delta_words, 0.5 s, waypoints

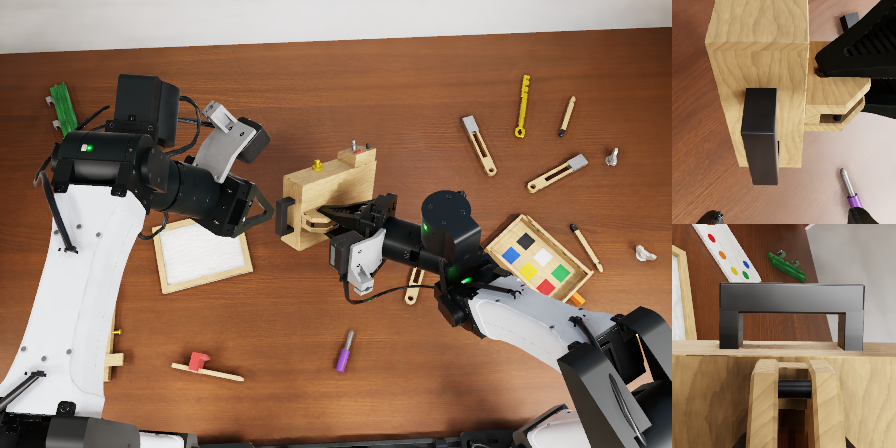R -13 725 294, -90 22 38, 8 -78 63, 23. L -102 653 281, 56 81 17, 73 -39 -56, 39. Camera 896, 0 93 37, 100 0 0

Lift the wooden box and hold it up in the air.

R right 3 up 1 near 11 tipaway 1 ccw 2 tipleft 1 close 23 L right 0 open 1
